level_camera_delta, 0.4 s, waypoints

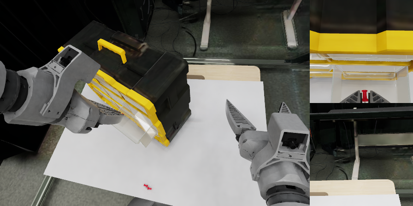R 173 448 229, 15 43 89, 98 2 -17, 119. L -175 383 202, 21 94 28, 78 1 -62, 7. Base. Camera 640, -17 85 51, 98 20 0

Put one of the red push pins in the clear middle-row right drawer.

R500500500 L519533515498502502497 B500500500
